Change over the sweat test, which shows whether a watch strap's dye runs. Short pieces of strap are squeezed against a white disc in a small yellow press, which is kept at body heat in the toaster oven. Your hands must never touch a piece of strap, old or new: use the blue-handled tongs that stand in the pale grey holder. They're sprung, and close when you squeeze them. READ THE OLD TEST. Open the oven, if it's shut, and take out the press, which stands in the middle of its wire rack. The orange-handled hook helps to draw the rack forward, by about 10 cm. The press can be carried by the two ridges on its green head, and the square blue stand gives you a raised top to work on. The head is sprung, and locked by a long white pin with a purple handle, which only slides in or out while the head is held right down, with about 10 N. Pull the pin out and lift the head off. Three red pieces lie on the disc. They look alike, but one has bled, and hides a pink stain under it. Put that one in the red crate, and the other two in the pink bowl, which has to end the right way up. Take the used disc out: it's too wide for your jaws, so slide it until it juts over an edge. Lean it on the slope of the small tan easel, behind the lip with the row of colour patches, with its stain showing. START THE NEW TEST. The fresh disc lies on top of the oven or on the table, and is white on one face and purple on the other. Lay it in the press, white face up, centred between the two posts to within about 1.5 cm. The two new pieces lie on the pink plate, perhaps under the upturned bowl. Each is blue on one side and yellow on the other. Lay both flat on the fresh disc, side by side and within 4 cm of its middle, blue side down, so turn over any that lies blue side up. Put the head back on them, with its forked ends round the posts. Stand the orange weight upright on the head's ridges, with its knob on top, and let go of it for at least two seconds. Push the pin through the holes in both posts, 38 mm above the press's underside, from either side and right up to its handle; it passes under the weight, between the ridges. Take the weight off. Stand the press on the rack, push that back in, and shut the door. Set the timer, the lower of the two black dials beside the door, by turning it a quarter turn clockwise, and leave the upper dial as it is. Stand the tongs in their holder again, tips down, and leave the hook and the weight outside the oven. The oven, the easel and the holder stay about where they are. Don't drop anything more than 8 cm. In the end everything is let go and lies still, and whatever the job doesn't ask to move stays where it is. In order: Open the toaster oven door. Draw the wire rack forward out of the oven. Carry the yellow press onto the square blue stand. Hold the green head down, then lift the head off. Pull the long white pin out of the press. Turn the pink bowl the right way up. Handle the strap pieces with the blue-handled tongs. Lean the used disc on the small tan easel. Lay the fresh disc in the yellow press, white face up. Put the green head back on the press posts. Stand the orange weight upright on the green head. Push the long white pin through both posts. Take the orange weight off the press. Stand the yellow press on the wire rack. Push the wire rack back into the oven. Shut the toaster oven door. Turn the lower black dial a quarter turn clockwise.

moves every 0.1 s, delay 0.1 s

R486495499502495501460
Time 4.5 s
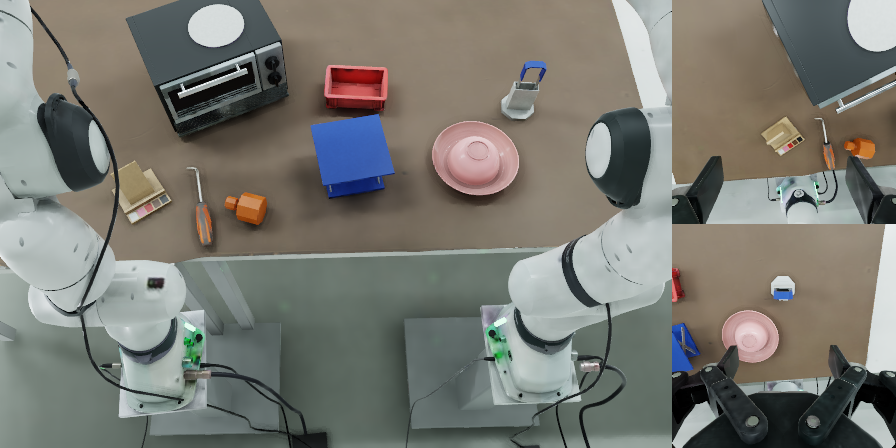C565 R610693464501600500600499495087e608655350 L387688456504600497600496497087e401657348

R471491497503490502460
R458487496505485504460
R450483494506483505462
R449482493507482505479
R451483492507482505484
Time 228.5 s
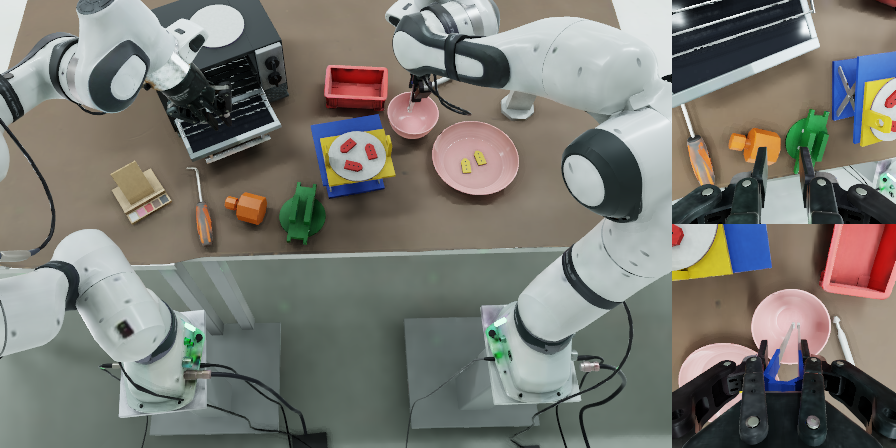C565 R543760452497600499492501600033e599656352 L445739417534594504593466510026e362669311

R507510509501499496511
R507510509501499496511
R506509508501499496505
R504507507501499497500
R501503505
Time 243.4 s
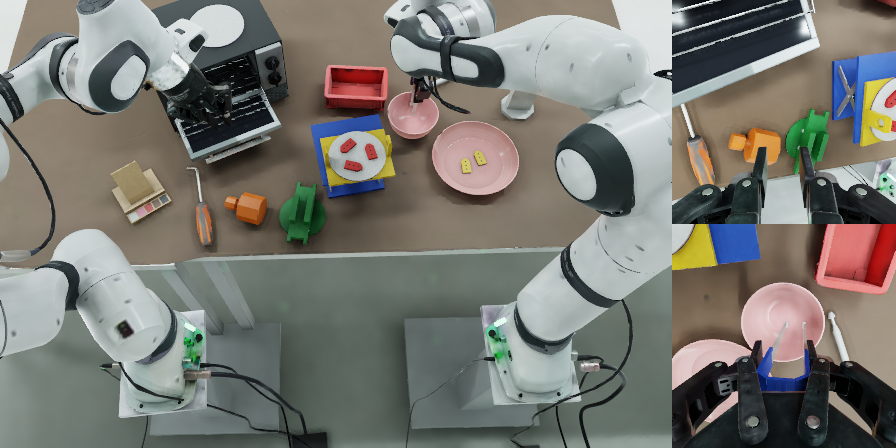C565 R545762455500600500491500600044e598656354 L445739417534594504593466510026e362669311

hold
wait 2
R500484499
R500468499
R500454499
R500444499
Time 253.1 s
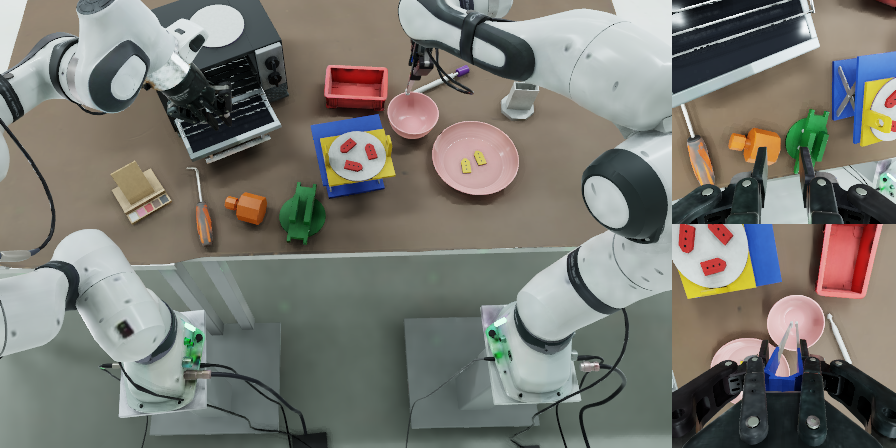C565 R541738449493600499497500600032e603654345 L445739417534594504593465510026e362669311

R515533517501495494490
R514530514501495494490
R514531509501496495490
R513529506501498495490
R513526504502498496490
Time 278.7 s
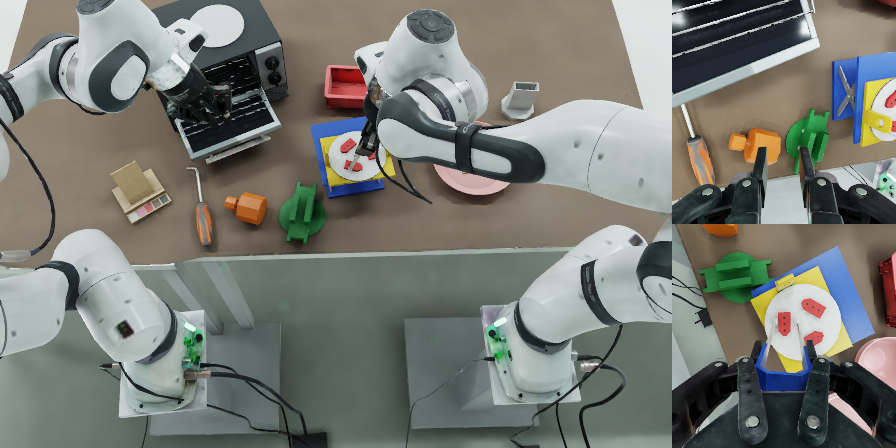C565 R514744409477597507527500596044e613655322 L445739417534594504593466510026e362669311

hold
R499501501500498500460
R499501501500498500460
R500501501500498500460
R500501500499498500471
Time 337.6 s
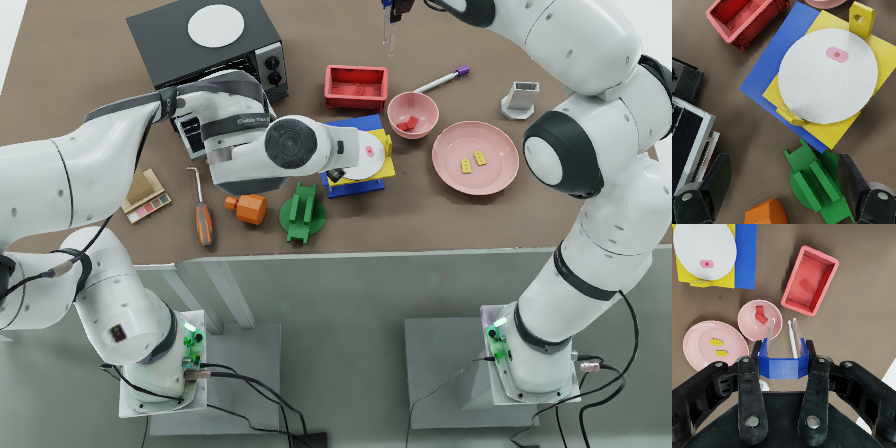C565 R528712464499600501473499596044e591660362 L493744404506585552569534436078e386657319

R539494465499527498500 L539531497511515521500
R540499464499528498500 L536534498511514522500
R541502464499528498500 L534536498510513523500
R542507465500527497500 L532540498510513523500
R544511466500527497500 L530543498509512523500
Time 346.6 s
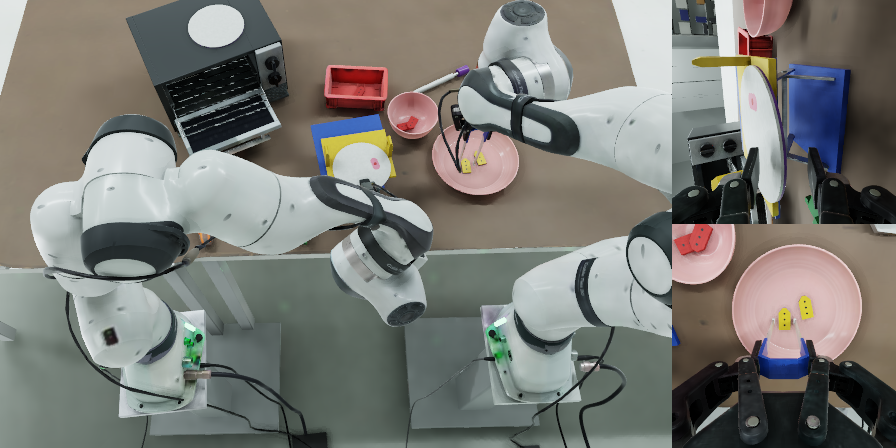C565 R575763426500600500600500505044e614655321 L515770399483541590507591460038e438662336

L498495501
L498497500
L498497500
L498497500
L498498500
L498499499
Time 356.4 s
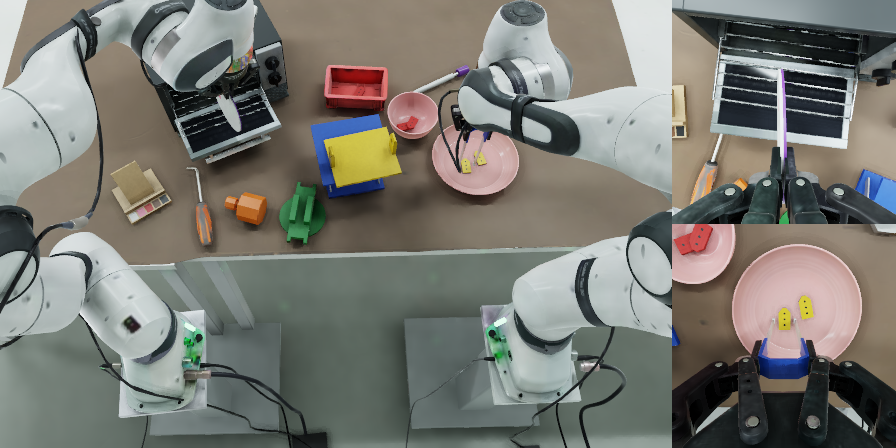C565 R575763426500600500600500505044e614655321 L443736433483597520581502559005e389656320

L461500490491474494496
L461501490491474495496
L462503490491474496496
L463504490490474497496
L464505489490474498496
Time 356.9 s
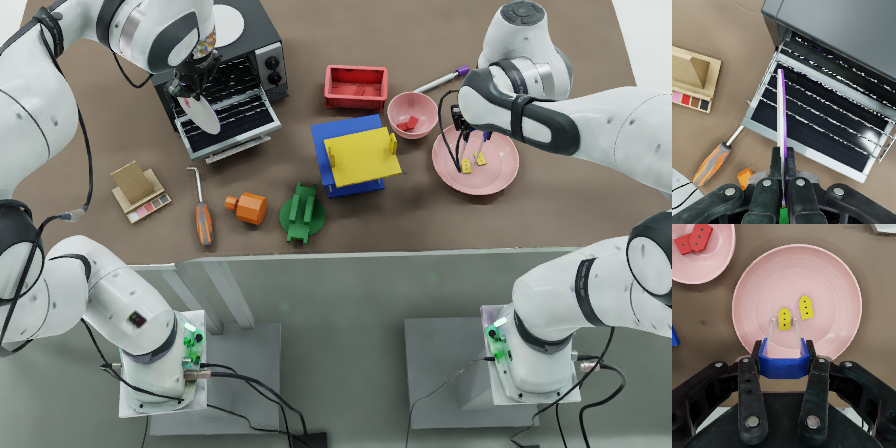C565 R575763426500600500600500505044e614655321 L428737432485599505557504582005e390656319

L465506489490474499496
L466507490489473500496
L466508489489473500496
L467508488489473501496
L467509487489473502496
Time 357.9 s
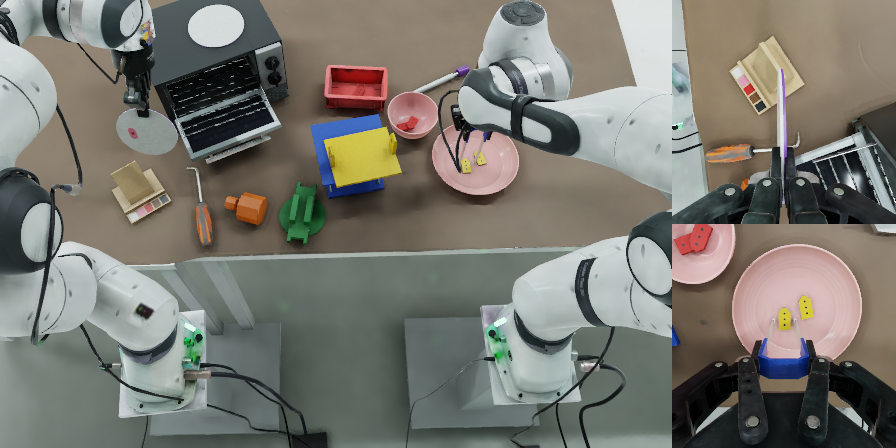C565 R575763426500600500600500505044e614655321 L403743424488597477496523597005e393655324

L475512477488474506496
L476512476488474506496
L477514475488474507495
L478515474488475507496
L483520479490480505496
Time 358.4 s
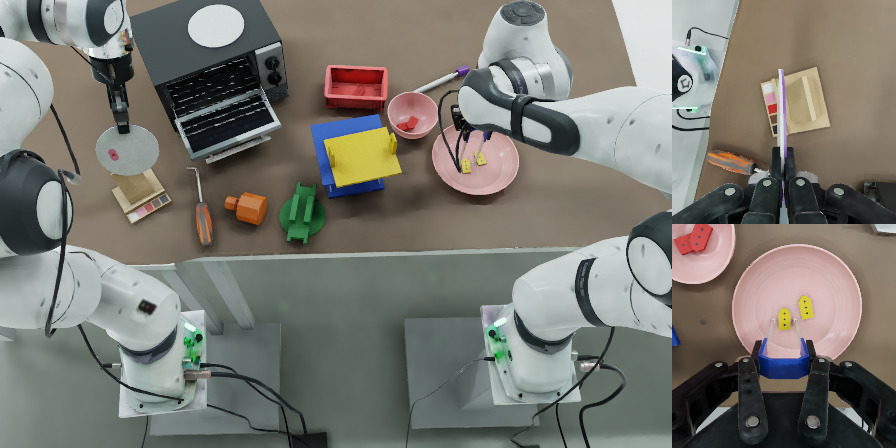C565 R575763426500600500600500505044e614655321 L391748417491591460460533585005e395655329

L490523485491486503496
L495523488493491501496
L499518490495495500496
L501517492496497499496
L502516493498498498496
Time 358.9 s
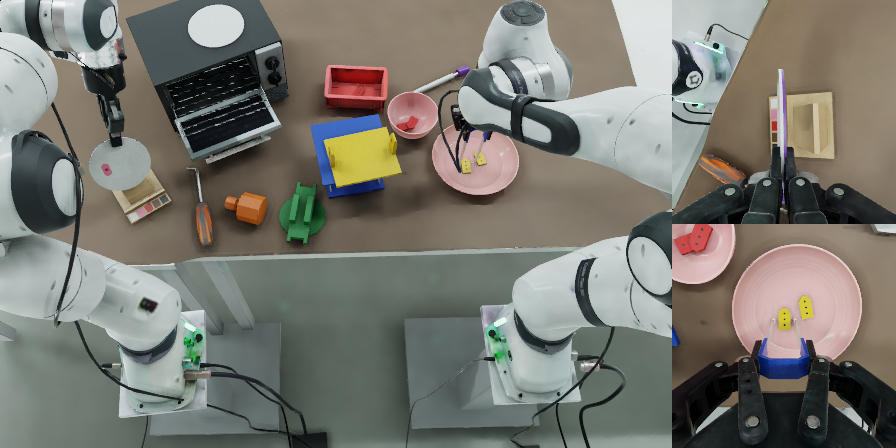C565 R575763426500600500600500505044e614655321 L387754414493588453449538578005e397655334

L502515494498498498496
L502515493498498498496
L502514493498499498496
L502515494
L502515494
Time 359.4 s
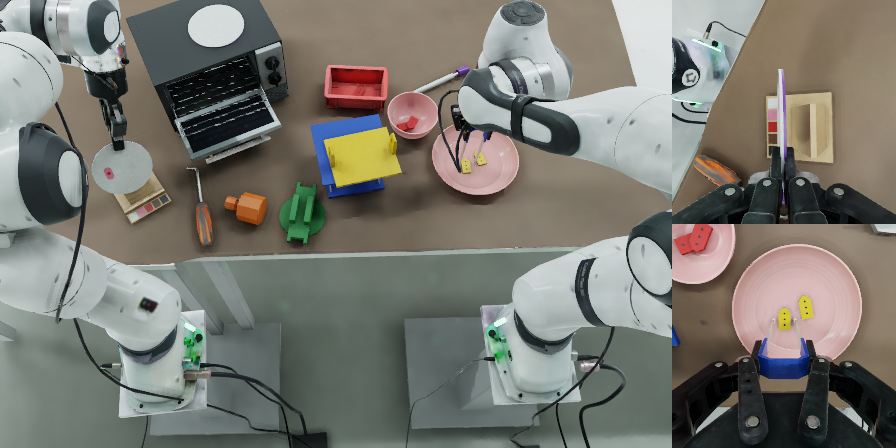C565 R575763426500600500600500505044e614655321 L387758415493587452449539577005e397655336

L502512493
L503509493499500497495
L503506493499500497496
L503504493499500497496
L502504492
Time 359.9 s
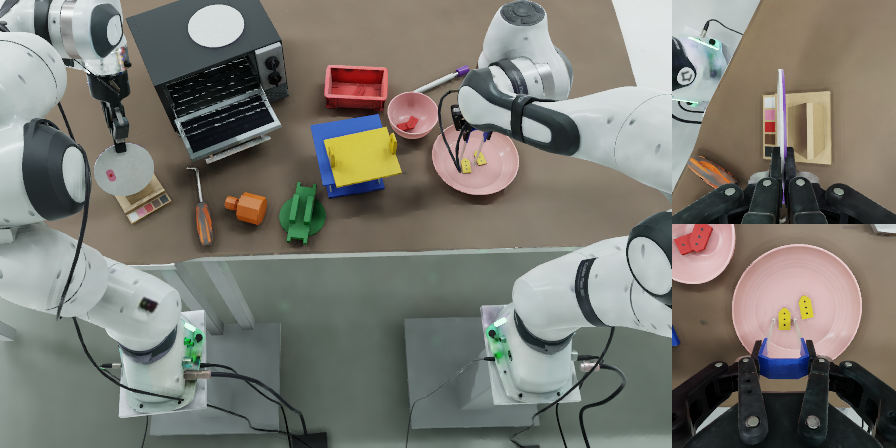C565 R575763426500600500600500505044e614655321 L387760415493587451448539576005e398655338

L502504493
L502503493
L502502495
L502501497
L502499498
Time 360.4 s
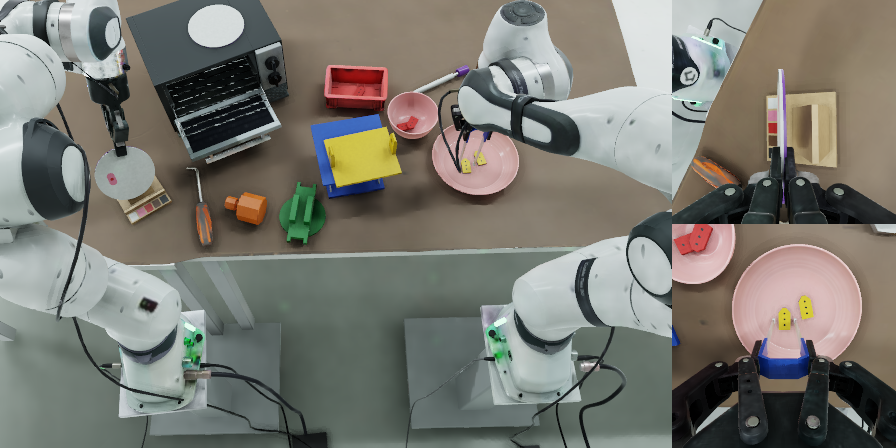C565 R575763426500600500600500505044e614655321 L388761413496587450449541576005e398655337

L502498499
L501498499
L501498499
L501498499
hold
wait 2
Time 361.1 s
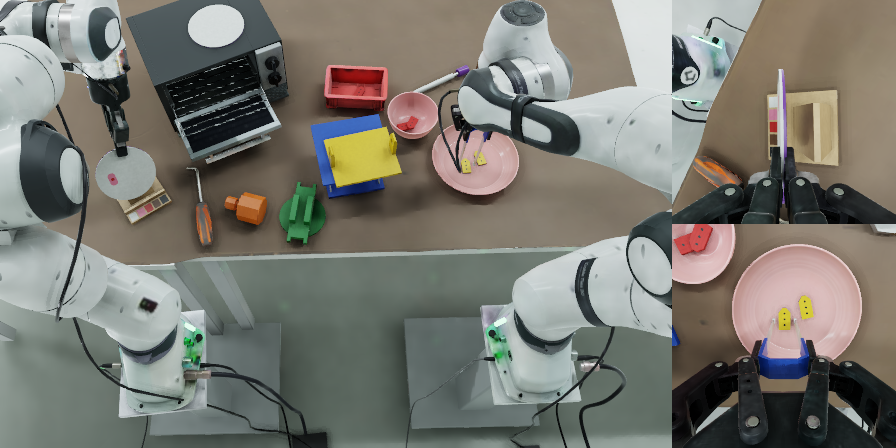C565 R575763426500600500600500505044e614655321 L388761413496587451450541576005e397655337

hold
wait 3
L499506502499499500496
L498511504498498500496
L497516505498497499496
L497518507497497498496
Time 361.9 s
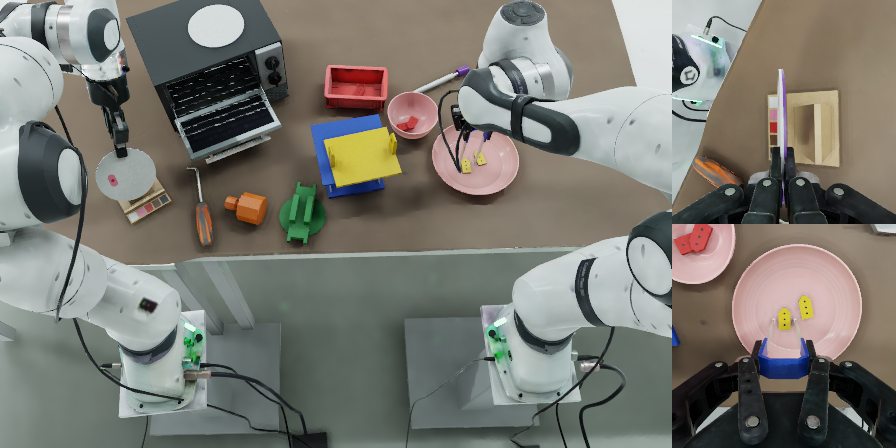C565 R575763426500600500600500505044e614655321 L388762413497587451449541576005e397655337

L498517507497498499496
L498515508496499498496
L498514508495500498496
L498512509495500498496
L496511510494500497496
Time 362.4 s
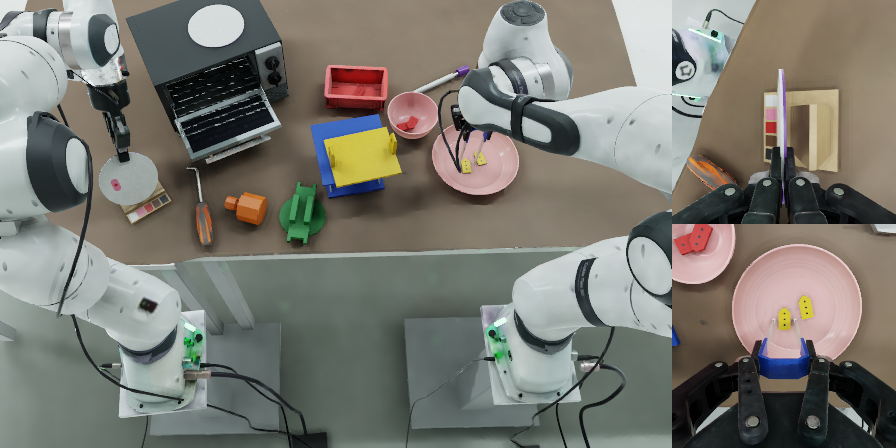C565 R575763426500600500600500505044e614655321 L387766413500586449449544574005e398655340

L496512510493500497496
L497512509493500497495
L497512508494500498495
L498511507495499499495
L499510506496499500495
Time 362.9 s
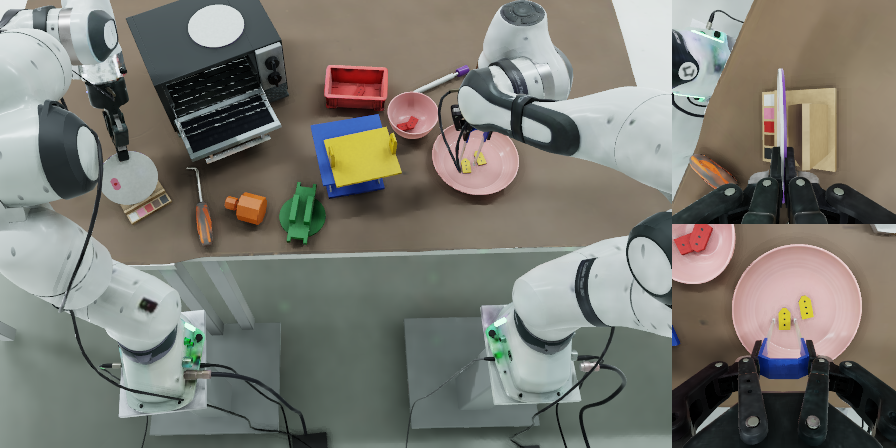C565 R575763426500600500600500505044e614655321 L387767414502584446450548572005e400656345

L499509505497499500495
L499509505497499500519
L499509504497500500519
L498507503498500500519
L497502504499500500508
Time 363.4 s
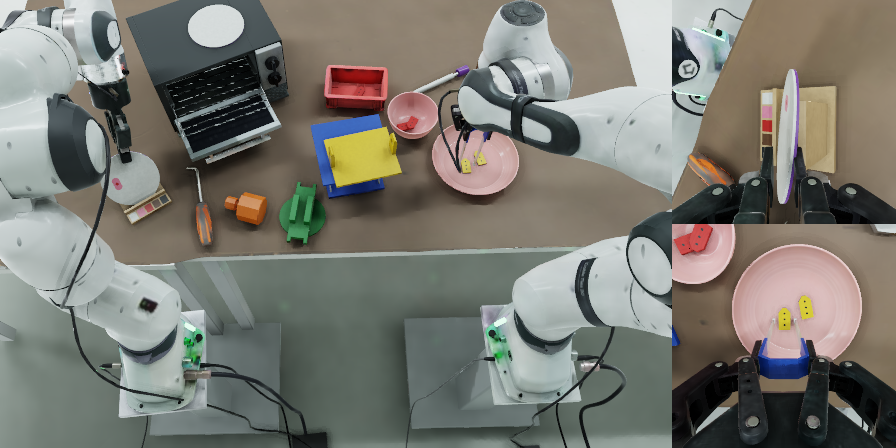C565 R575763426500600500600500505044e614655321 L387770415503582443450550570024e401657349

L498497504
L499494502
L500494500
L501495497
L502496496
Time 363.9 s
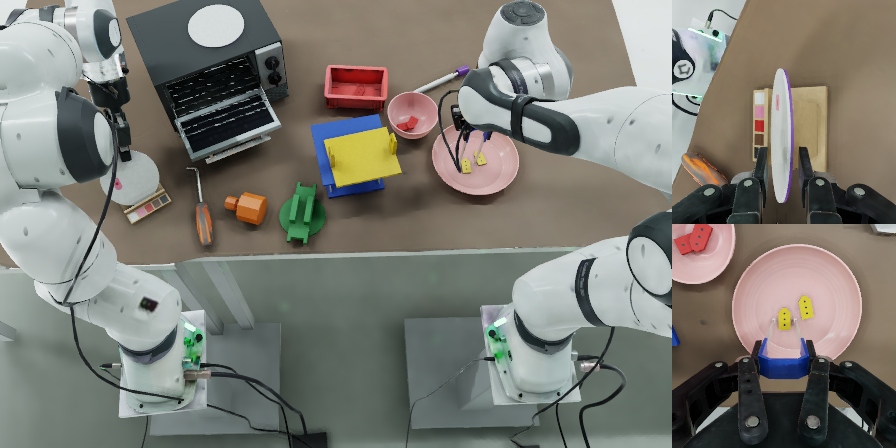C565 R575763426500600500600500505044e614655321 L386771417503583444450550571024e402658351

L502496495
L502497496
L501498496
L500499497
L500500497
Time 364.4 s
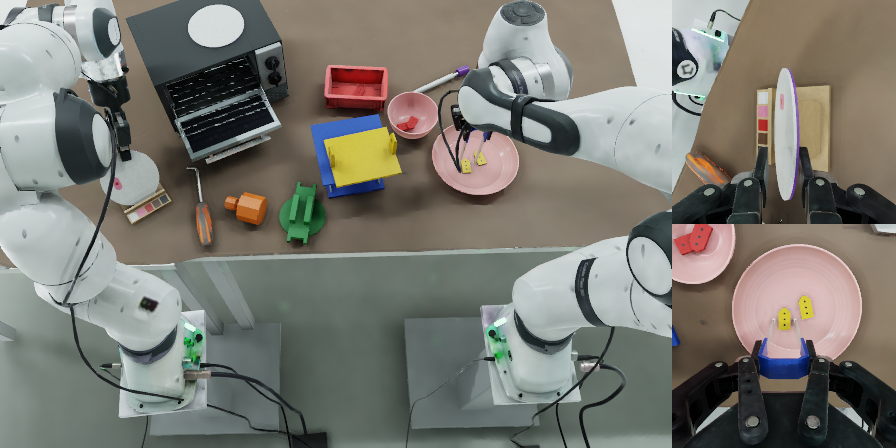C565 R575763426500600500600500505044e614655321 L386769416503582444450550571024e402657350

L500502497
L500502497
L499502498
hold
hold
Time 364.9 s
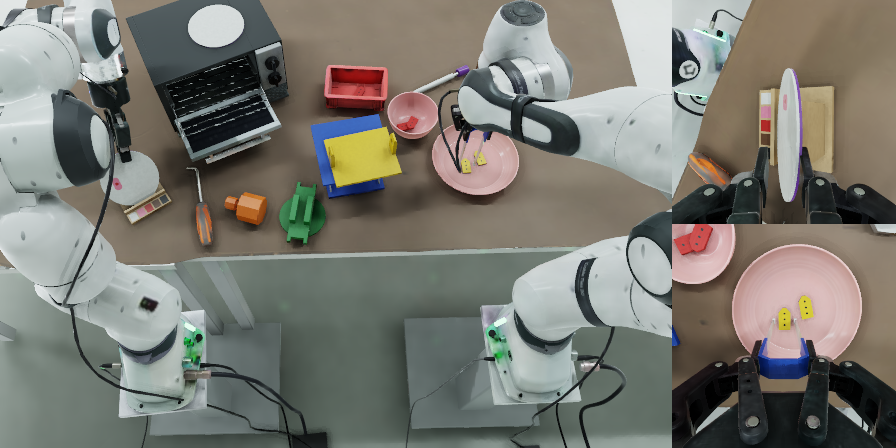C565 R575763426500600500600500505044e614655321 L387770415503582443450551570024e401657350

hold
hold
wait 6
L499488508
L499475516
L500458523503505499500
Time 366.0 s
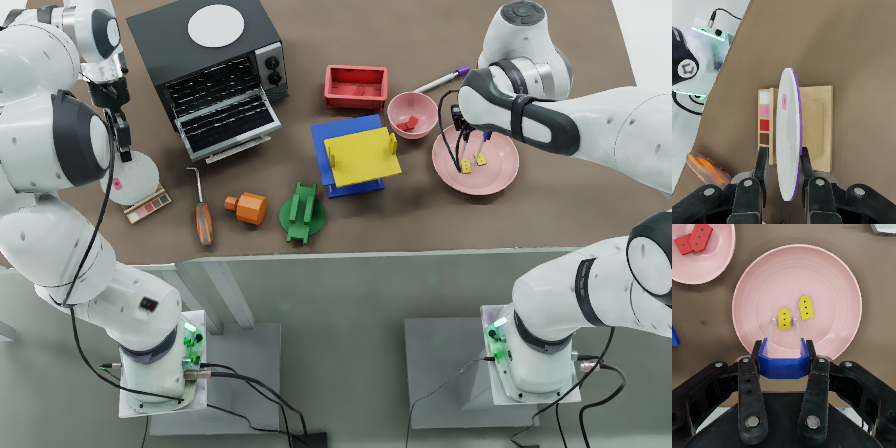C565 R575763426500600500600500505044e614655321 L386769417503583444450550571024e401657349

L502445527504509497500
L505436526508515495506
L507433524510520493506
L511433523511523493505
L513435523511525493500
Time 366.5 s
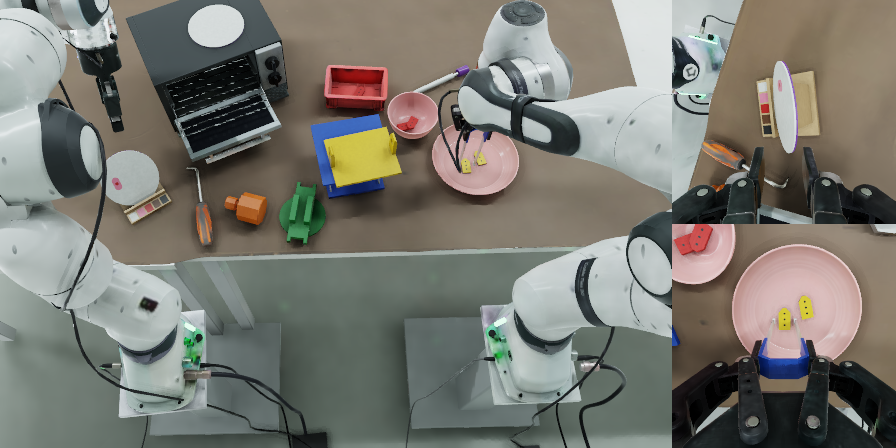C565 R575763426500600500600500505044e614655321 L387751426501588453461544581030e400656345

L515439527511526494500
L516443530511527494500
L518448535510527496500
L520452539510528497500
L523456544510528499500
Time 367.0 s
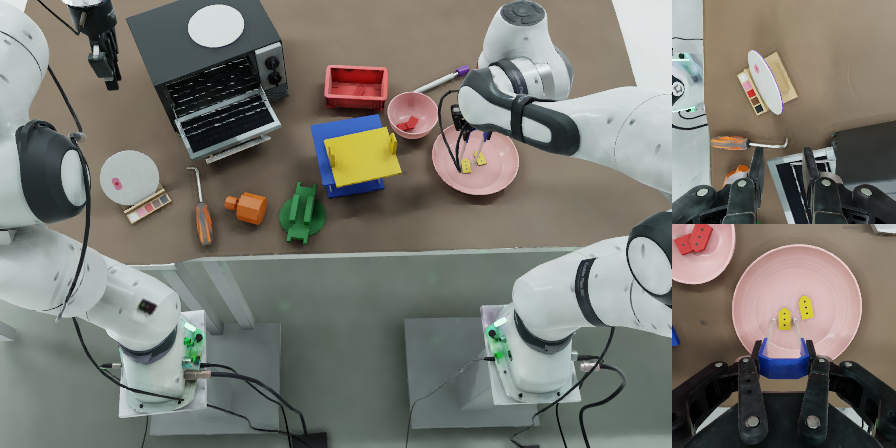C565 R575763426500600500600500505044e614655321 L393727438497596473494527596030e398655337

L525459548510528499500
L524467551509526501500
L523475552508525502500
L520484548506521503500
L521490549505521504500
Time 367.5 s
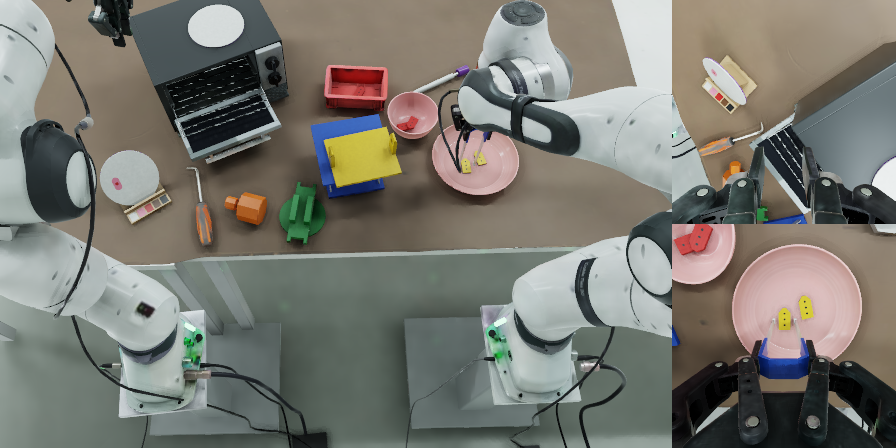C565 R575763426500600500600500505044e614655321 L399714450494599489520512597030e400655339

L522492550506521504500
L520493547505519504500
L522496548505520505500
L523498549506521505500
L523500546505519505500
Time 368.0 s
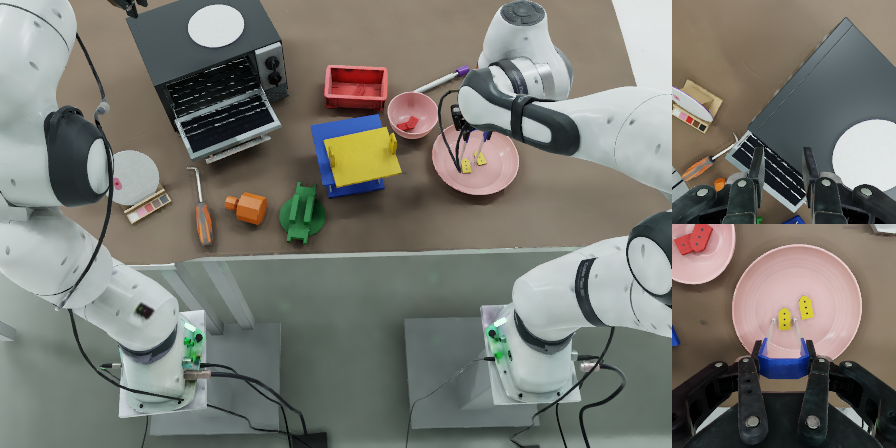C565 R575763426500600500600500505044e614655321 L406710467491600502543502590030e404656347

L524504547505520506500
L524507549506520506500
L523508547505519506500
L523513547505520507500
L524517548506520508500
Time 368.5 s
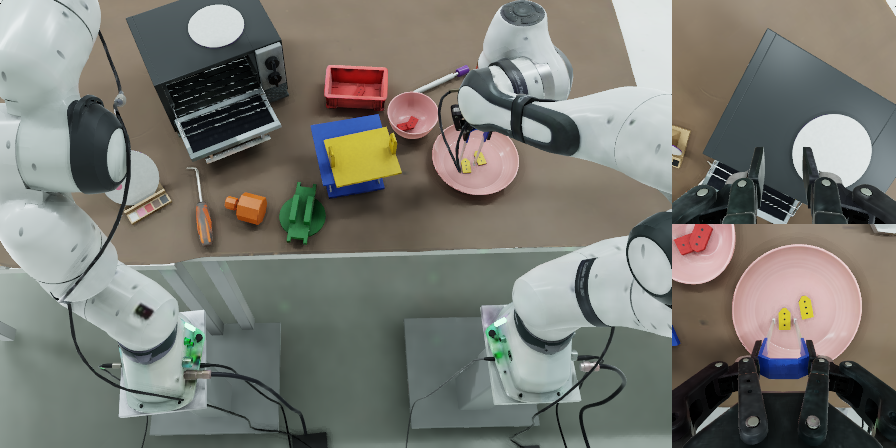C565 R575763426500600500600500505044e614655321 L412711481488598514561496579030e408658353

L522518544505519508500
L522524542505519509500
L522528542506520510500
L520528538505519510500
L519535534505519510500
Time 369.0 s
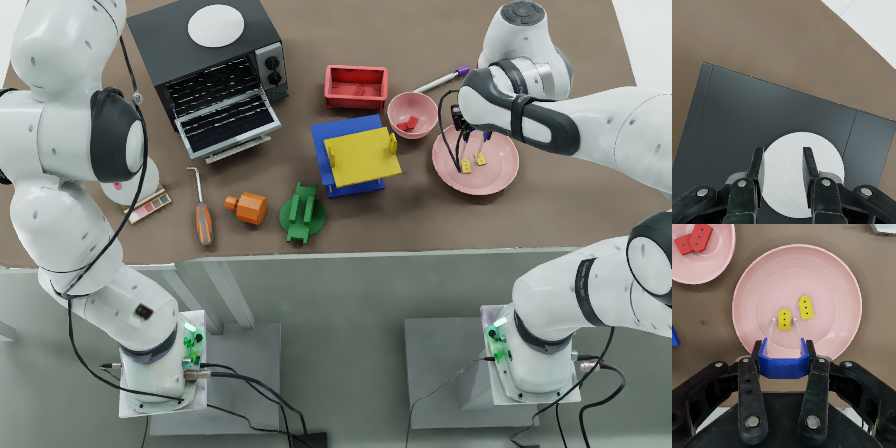C565 R575763426500600500600500505044e614655321 L419717496485595527577494564030e412660358

L518541531505520510500
L515539526505518510500
L512541519503515508500
L510538513501512507500
L508535509500510506500
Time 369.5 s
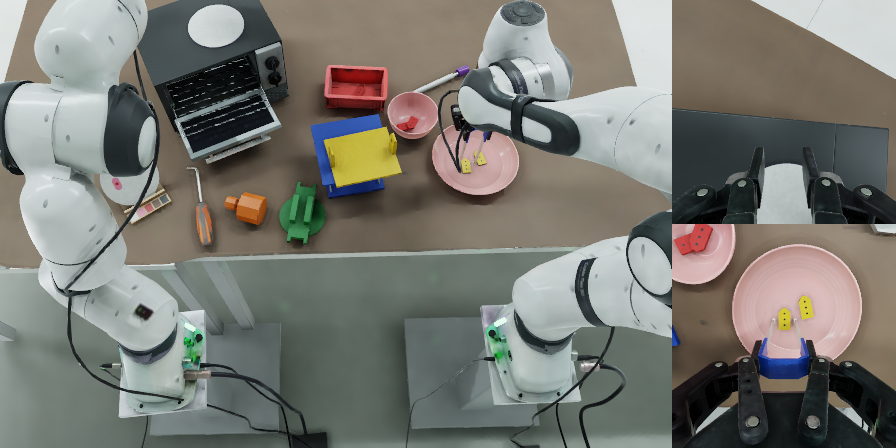C565 R575763426500600500600500505044e614655321 L422727504483592536586496550030e414662362

L507529508500508505500
L506526506500506505500
L505524505499504504500
L505522504499503504500
L505521504499503503500
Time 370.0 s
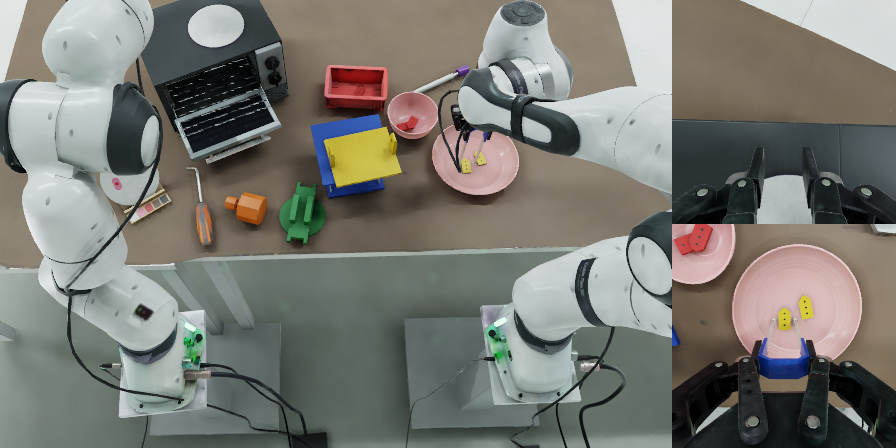C565 R575763426500600500600500505044e614655321 L423735505483591539589497546030e415662363

L505520505499503503500
L505520504499502503500
L504521504498502503500
L504518505498502503500
L504515505499502503500
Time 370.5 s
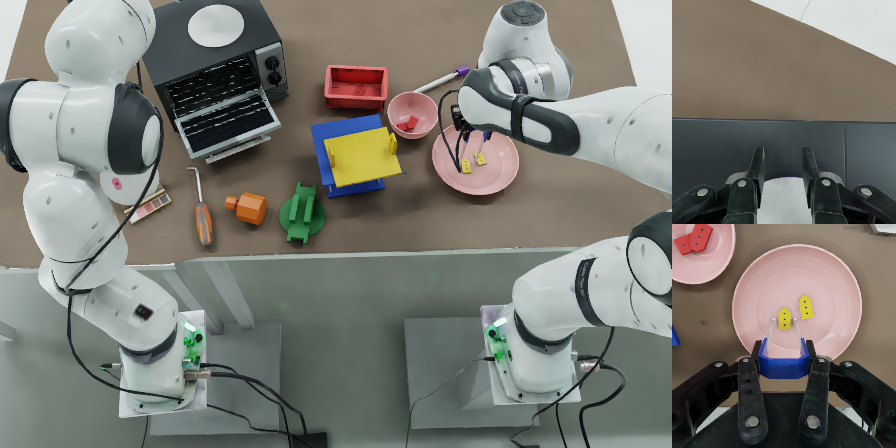C565 R575763426500600500600500505044e614655321 L423738505483591539589498545030e415662363

L504512506499502503500
L504511505499502503500
L504511505499502503500
L504511505499502503500
L504510505499502503500
